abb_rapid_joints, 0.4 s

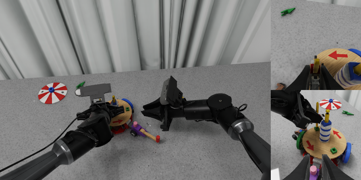R joints 3 90 -64 73 61 -104, 357 -103 148, 31 85 -43, 94 -35 0, 15. L joints -48 104 -87 52 53 -79, 412 46 110, 76 7 -64, 9 -100 0, 11. Camera 2 -30 654, 66 -7 -75, -10 -99 0
T_ROB_R: MoveAbsJ [2.7,89.6,-64.3,73.3,61.0,-104.1], vmax, fine, tool0;
T_ROB_R: g_MoveTo 14.6;
T_ROB_L: MoveAbsJ [-48.5,104.4,-87.3,51.7,52.6,-79.2], vmax, fine, tool0;
T_ROB_L: g_MoveTo 11.2;

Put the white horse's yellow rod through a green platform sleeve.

T_ROB_R: g_MoveTo 14.7;
T_ROB_L: MoveAbsJ [-48.5,105.1,-85.7,52.9,51.2,-81.3], vmax, fine, tool0;
T_ROB_L: g_MoveTo 0.0;
